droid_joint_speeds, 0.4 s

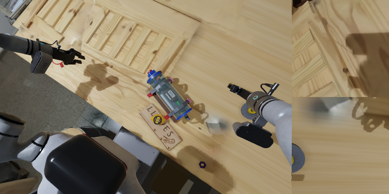R joints 58 54 -123 -73 -86 -66 18, 502 -260 191, 44 20 -87, -16 98 15, 42. L joints 12 -49 84 92 70 68 -49, 292 404 128, 38 -32 -86, -77 41 -49, 28. Camera 228 -95 763, 11 19 -97, 54 -84 -10

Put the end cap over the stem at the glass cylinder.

[-0.08, -0.02, -0.01, 0.11, -0.03, 0.03, -0.16, 0.32, -0.20, 0.15, 0.11, -0.42, 0.02, 0.28, 0.17, 0.59]
